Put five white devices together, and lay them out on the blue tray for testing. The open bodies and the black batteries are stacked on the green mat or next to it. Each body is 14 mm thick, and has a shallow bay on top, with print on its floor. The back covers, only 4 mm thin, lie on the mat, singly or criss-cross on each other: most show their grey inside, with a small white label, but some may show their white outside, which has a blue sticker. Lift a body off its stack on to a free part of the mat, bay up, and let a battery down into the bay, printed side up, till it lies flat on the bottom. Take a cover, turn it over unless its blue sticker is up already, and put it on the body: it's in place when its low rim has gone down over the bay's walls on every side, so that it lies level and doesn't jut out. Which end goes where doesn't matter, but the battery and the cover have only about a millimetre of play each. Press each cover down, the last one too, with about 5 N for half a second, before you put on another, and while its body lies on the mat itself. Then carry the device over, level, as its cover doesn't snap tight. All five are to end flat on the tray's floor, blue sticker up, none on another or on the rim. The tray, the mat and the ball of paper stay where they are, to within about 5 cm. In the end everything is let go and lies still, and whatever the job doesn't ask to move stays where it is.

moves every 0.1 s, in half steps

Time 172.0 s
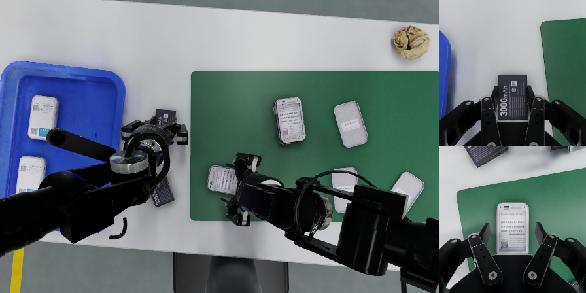C589 R502666232456589506481498402074e574569219 L468671268505591541401500511047e430566227

L498482502
L498482502
L498484502
L498484504
L498486504
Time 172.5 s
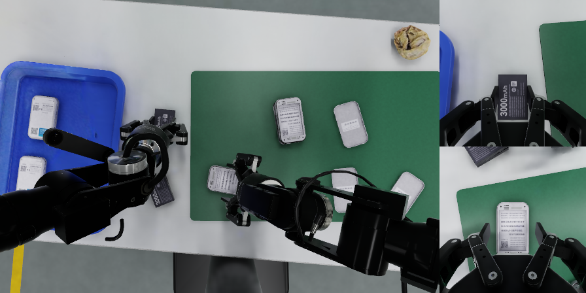C589 R502666232456589506481498402074e574569219 L468669268505591541401500511047e430564229

L498486504
L498488504
L498488504
L498488504e500488506
L498488504e500488506
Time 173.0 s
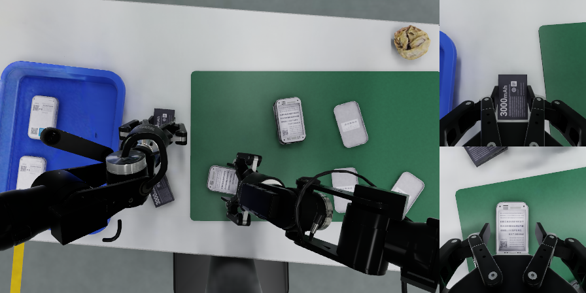C589 R503666232456589507481498402074e574569219 L467668268504591541401500510047e429562229

L498488504
L500488504
L502488504
L502488504
L500490504
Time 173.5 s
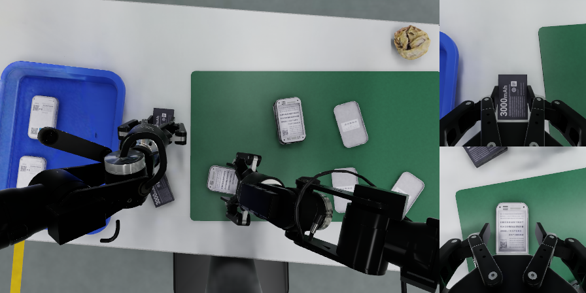C589 R502666232456589507481498402074e574569219 L467666268504591541401500510047e429561230

L500490504
L500492504
L500494502
L500496502
L500496502
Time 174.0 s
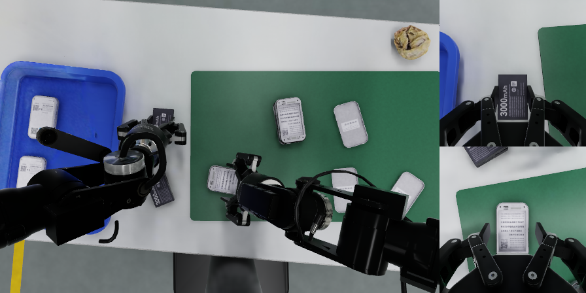C589 R502666232456589507481498402074e574569219 L467666268504591541401500510047e429560230

L500496504
L502496504
hold
hold
hold
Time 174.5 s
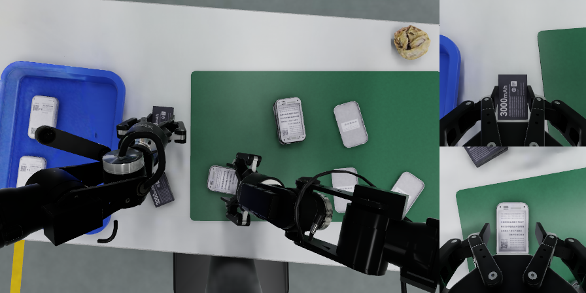C589 R502666232456589507481498402074e574569219 L467665269505591542401500510047e429560230

L500504496
L500504496
hold
hold
hold
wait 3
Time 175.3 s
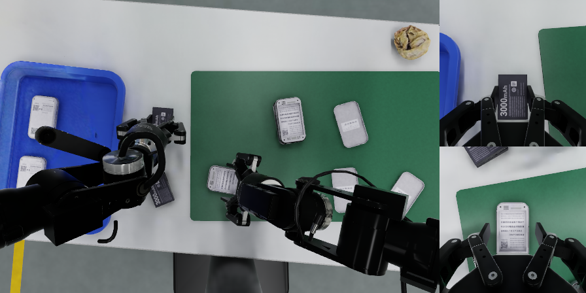C589 R502666232456589507481498402074e574569219 L467665269504591541401500510047e429561230

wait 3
R504500502500502500500e504500500
R516502505496508500500e510498498
R532506509494518498500e520496497
R557510515490528496500e532492497
R579514520486540497500e544490494
R603516525482552495500e556484493
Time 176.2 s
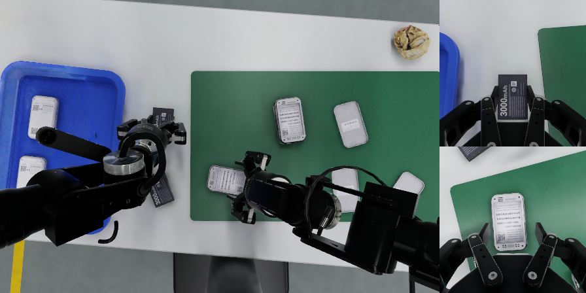C589 R508667233457590507472494404074e577569218 L467666269504591541401500510047e429561230

R629518528478564493500e568480489
R651518529474576491500e577474486
R674516530471586489500e585470482
R694514529471594487500e591464478
R711510524471602485500e597458472
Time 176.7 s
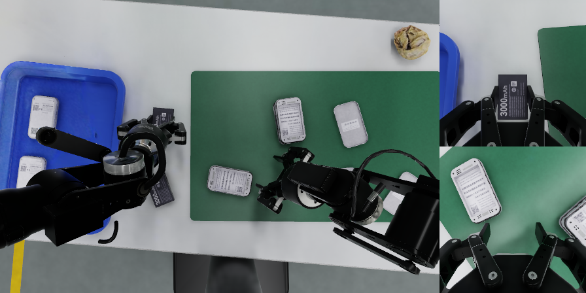C589 R525669237463593509443486419074e586566217 L467666269504591541401500510047e429561230

R725506518471610483500e599452467
R735500509471614483500e598448462
R740492499471618481500e598442458
R742484489473620481500e596438454
R739476479475620481500e592436450
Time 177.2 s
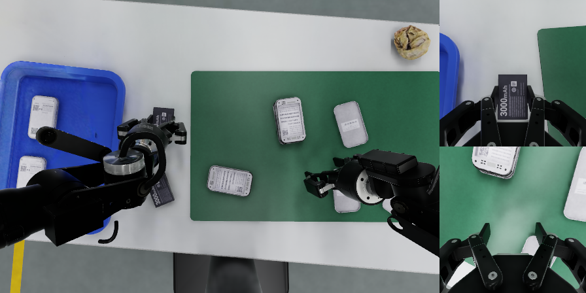C589 R559669239478597512407484466074e601558212 L468665269505591541401500511047e429561230

R733470467475620481500e586434446
R722466458477616483500e580434444
R708460451479612483500e572434445
R688458445481606485500e564436445
R668456444483596487500e556440447
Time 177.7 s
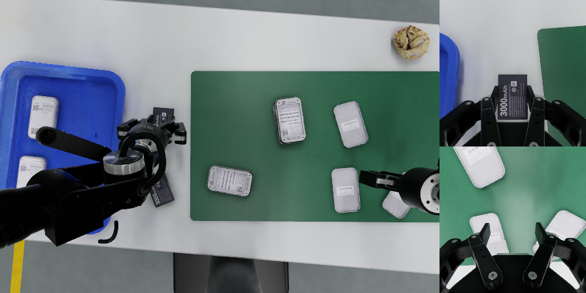C589 R588665234492599509403491521074e611550205 L467665269505591541401500510047e429561230

R646458445483586489500e546446452
R624462448486574491500e538454458
R598468456490562492500e530462465
R572474465492546494500e523470473
R551482476496532496500e515480481
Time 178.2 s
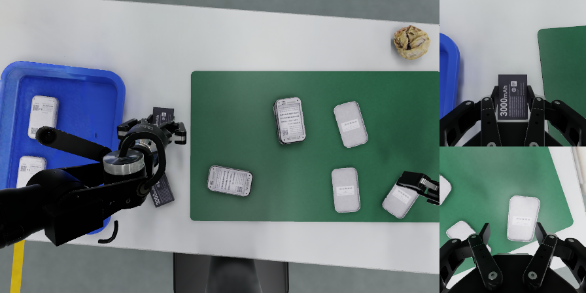C589 R603660228499600504415497552074e617543199 L467665269505591541401500510047e429561230

R533488482496522496500
R522492489498514498500
R516496493498508498500
R512498495
R508498498
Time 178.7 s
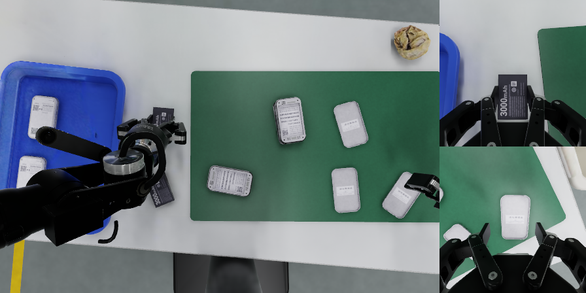C589 R606659227500600503418498558074e618542198 L467665269505591541401500510047e429561230

R506498500
R504498500
hold
hold
hold
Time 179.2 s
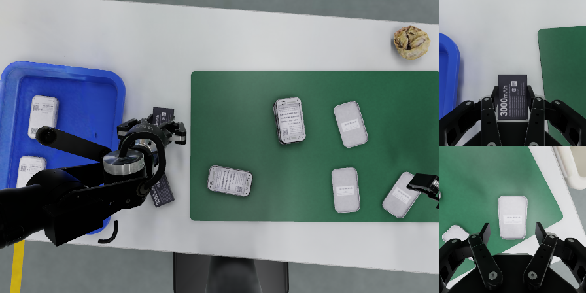C589 R607659226500600503419499559074e618542198 L467665269505591541401500510047e429560230

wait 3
L514498489500514502500
L527494477500530502500
L540492464500546502500
L552490456498558502500
L556490451498564502500
L558490449498568502500
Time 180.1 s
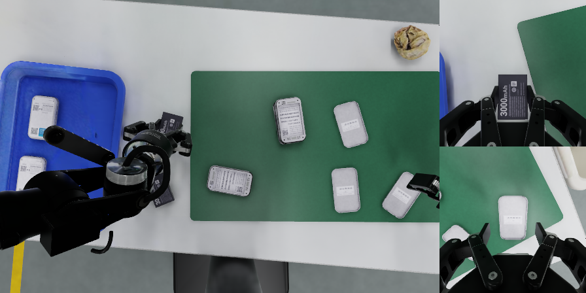C589 R607658227500600503419499558074e618542198 L473664264512591539405499531047e429558231

L560490445498570502500
L561490443498572502500e525470521
L563492441498572502500e529472521
L565492439498574502500
L563492439498574504500
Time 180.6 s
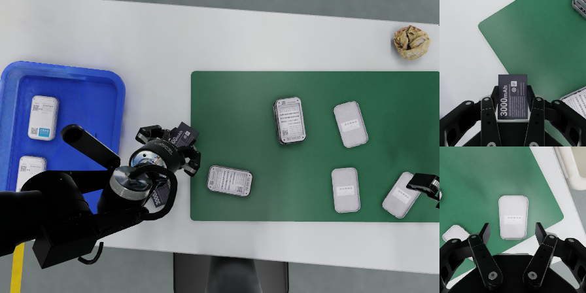C589 R607658227500600503419499558074e618542198 L480663258522591534418499557047e431555234

L563492439498574504500
L563492439498574504500
L563494439496574504500e527486511
L563494439496574504500e526490509
L561496439496574504500
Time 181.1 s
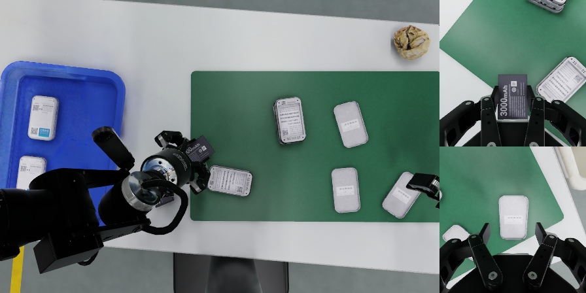C589 R607659227500600503419498558074e618542198 L489662249531592522446498584047e436552236

L561496439498574504500
L561496439498574502500
L559498441498574504500e534498504
L559498441498574504500e534500504
L557500443498572504500
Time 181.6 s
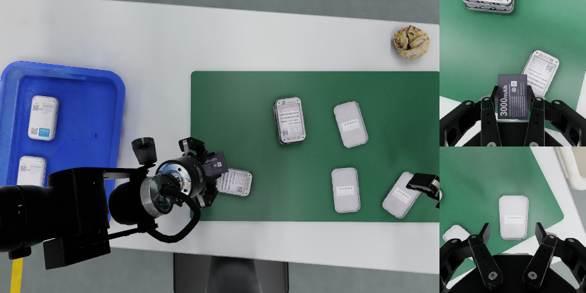C589 R607658227500600503419498558074e618542198 L497662241536593509478499598047e441551237

L556500449498566502500
L548500456498558502500
L540504462500548502500e522514497
L531508467500540502500e514520493
L527510473500534502500
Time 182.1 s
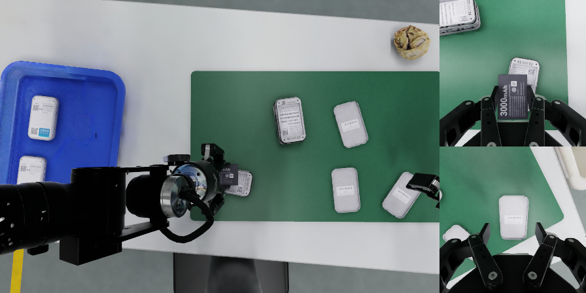C589 R607658227500600503419498558074e618542198 L502662236536593500503499600047e445551237

L525510473498528502500
L523510475498526502500
L521510477498524502500e504526490
L519510479498520500500e498528490
L515508483498516500500
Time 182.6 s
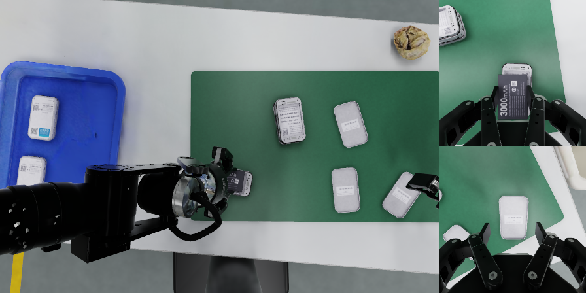C589 R607658227500600503419498558074e618542198 L506663233535594495516499599047e447554236

L511506487498510500500
L508504492500506500500
L506502494
L504502494
L504502496
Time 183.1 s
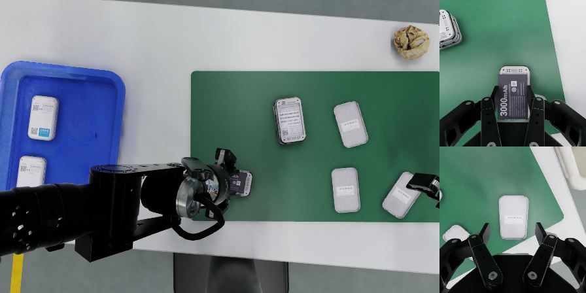C589 R607658227500600503419498558074e618542198 L506663232535594494520499598047e446556235

L502502496
hold
hold
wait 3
L500508500
L498516500
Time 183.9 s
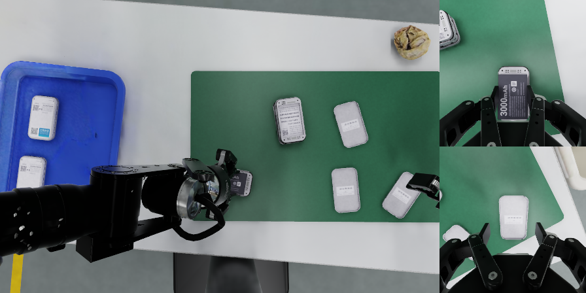C589 R607658227500600503419498558074e618542198 L507664232535593494520499598047e446557235

L498522498
L496520498e489526486
L496516498e485526487
L498512498
L496508502
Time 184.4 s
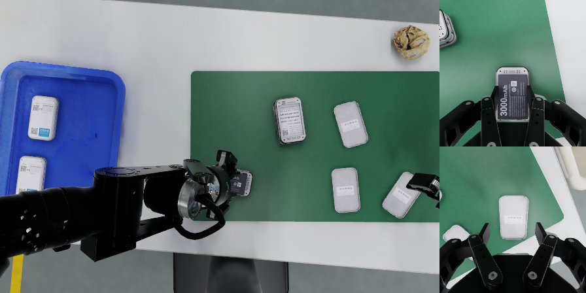C589 R607658227500600503419498558074e618542198 L507666231535593493520499598047e445559234

L496508504
L496506504
L496506502e483518489
L496504502e483518489
L498504502
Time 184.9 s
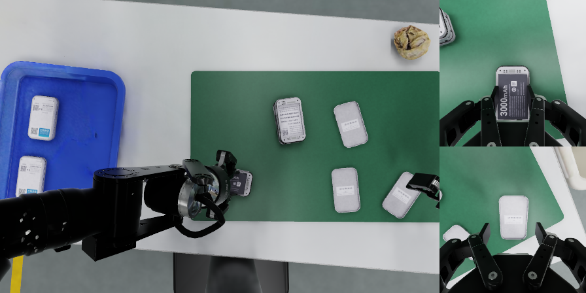C589 R607658227500600503419498558074e618542198 L507667231535593494520499598047e444562232

L498504502
L498504502
L498504502
hold
Le490512492
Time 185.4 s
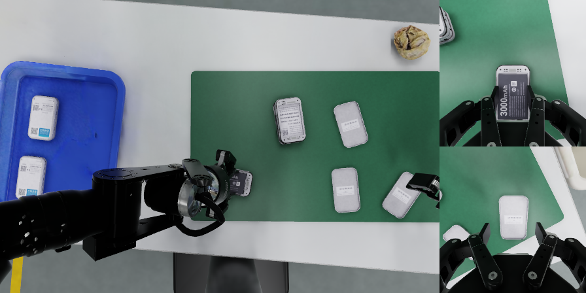C589 R607658227500600503419498558074e618542198 L506668232535593494520499598047e443563232

L500502500e490512492
L500502500
L500504500
hold
hold
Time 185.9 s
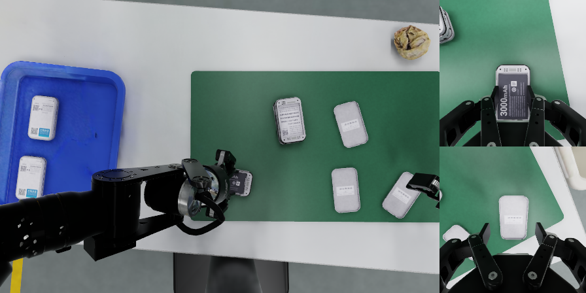C589 R607658227500600503419498558074e618542198 L506668232535594494520499598047e442565230

L500504500
L502504500
L502504500
L504502500e498510494
L506502498e498510492
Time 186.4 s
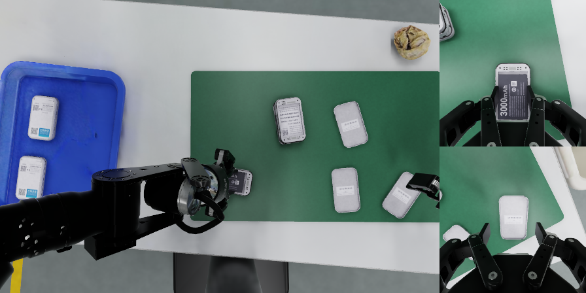C589 R607658227500600503419498558074e618542198 L506669232535594494519499598047e442565230

L508502498
L506502498
L504500500
hold
hold
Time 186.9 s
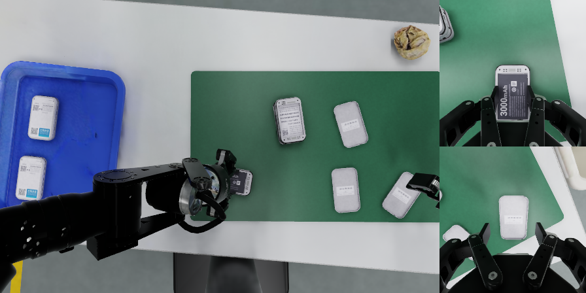C589 R607658227500600503419498558074e618542198 L507669232535594494520499598047e441567229

hold
hold
L502500498500502498514
L502500498500502498510
L500500498500502498506
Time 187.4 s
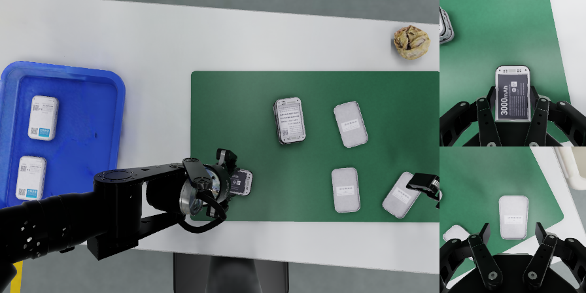C589 R607658227500600503419498558074e618542198 L507669232535593494520499598057e441567229

hold
hold
hold
L498496500
L498494502
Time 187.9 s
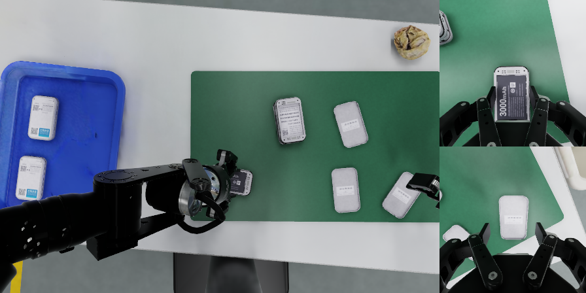C589 R607658227500600503419498558074e618542198 L507669231536593493521499598056e441567229

L498484502
L498474504
L472464505
L450456506
L428450507
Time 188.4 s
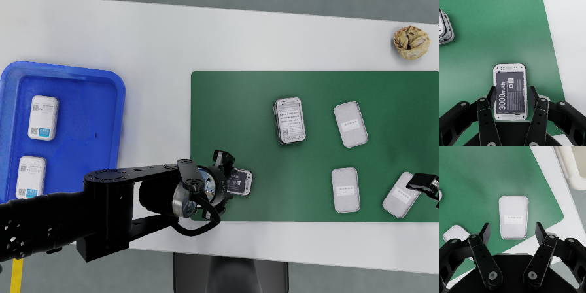C589 R607658227500600503419498558074e618542198 L504666231536593493521500598056e438564230

L412446506
L428456505
L426458505
L430460503
L432462503
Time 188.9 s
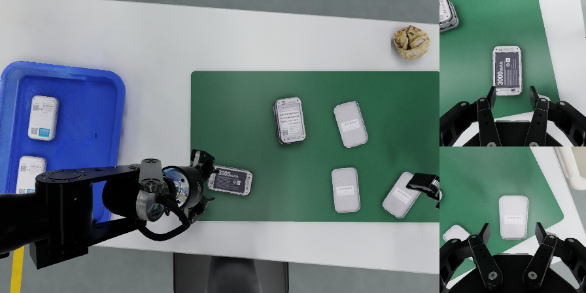C589 R607658227500600503419498558074e618542198 L495660231536593493521500598056e429558231

L446470504
L452472504
L458476504
L460478504
L464480504
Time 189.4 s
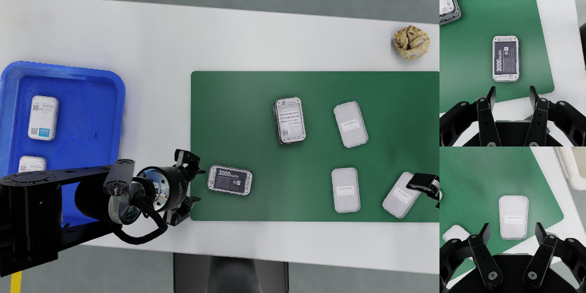C589 R607658227500600503419498558074e618542198 L487656231536593493521499598056e422553230

L468482503
L472484503
L474486503
L476486503
L480490503
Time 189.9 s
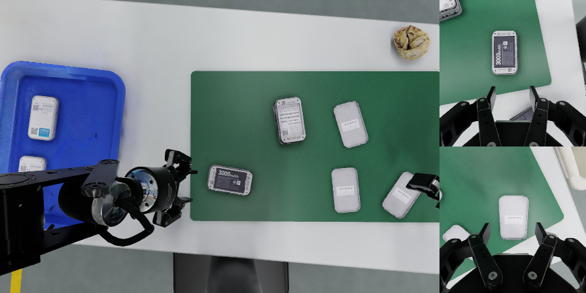C589 R607658227500600503419498558074e618542198 L484654231536593493521499598056e419551230

L486492503
L490494502
L494496502
L496496502
L498498504
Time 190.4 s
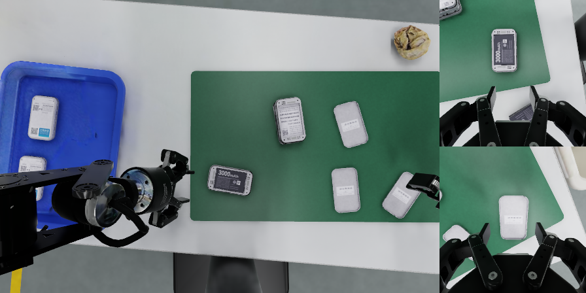C589 R607658227500600503419498558074e618542198 L482654231536593493521499598056e417550230

L498498504
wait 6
R500512500
R500524500
R500536500
R498536500
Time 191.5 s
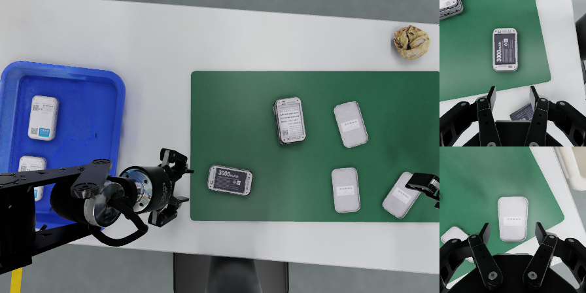C589 R607660227500600503419499559074e617543199 L482653232536593493520499598056e417550229

R498540500
R498542500
R498544500
R498544500
R496534500
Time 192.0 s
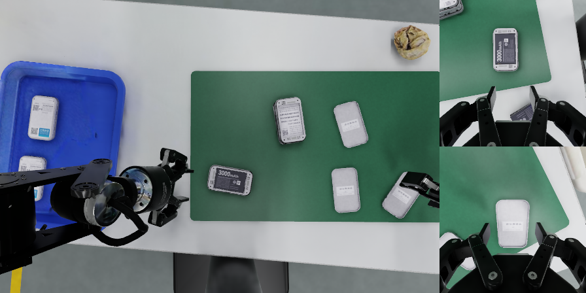C589 R607665227500600503419499559074e615547200 L482653232536593494520499598056e417550229

R496532498
R496530498
R496530498
R496530498
R496528498
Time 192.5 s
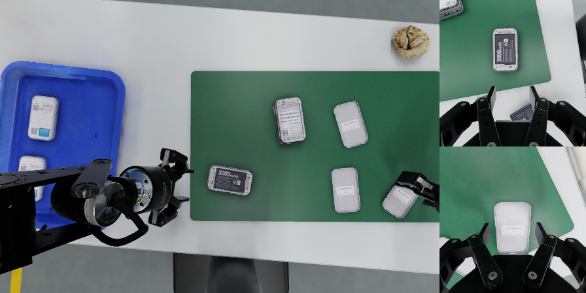C589 R607670227501600503419499559074e613551201 L482653232536593493520499598056e417550230

R496526498
R496524498
R496520498
R496518500
R496516500
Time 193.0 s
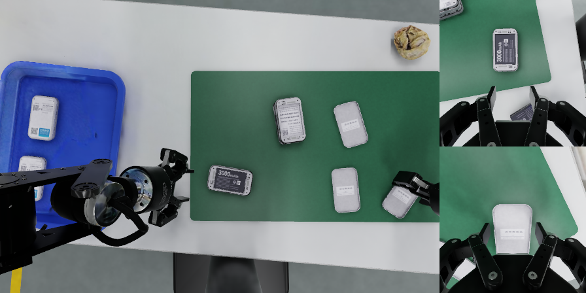C589 R607673227501600503419499559074e612554201 L482653232536593493521499598056e417550230

R496512500
R496510498
R496506498
R496504498
R496504498
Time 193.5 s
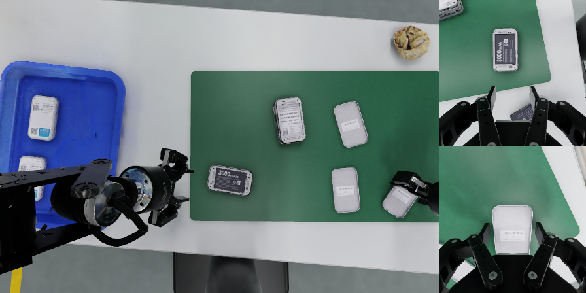C589 R607674227501600503419499559074e611555201 L482653232536593493521499598056e417550230

R496502500
R496502500
hold
hold
hold
R500500500500500500480
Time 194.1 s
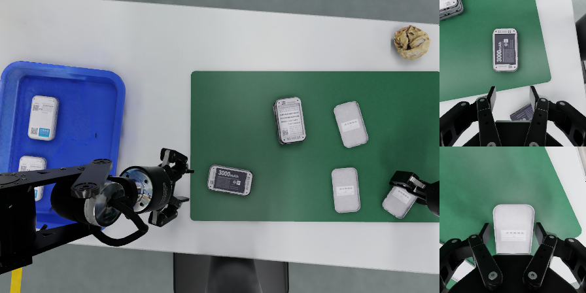C589 R607674227500600503419498558071e611555201 L482653232536593493521499598056e417550230

R502500500500500500480
R502500500500500500486
R502500500500500500494
R502500500500500500494
R500500500500500500494
R500496500500500498504
R500494500
R500482500
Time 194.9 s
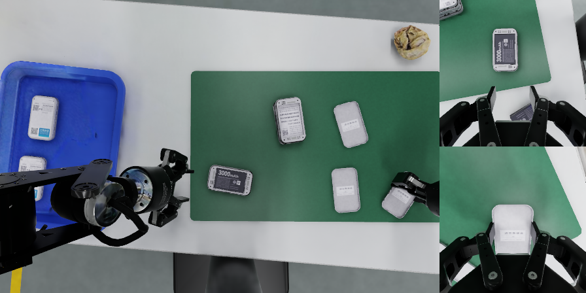C589 R607674226500600503419499558059e611555201 L482653232536593493521499598056e417550230

R500472500
R502472504
R504476506
R502484506
R502488506
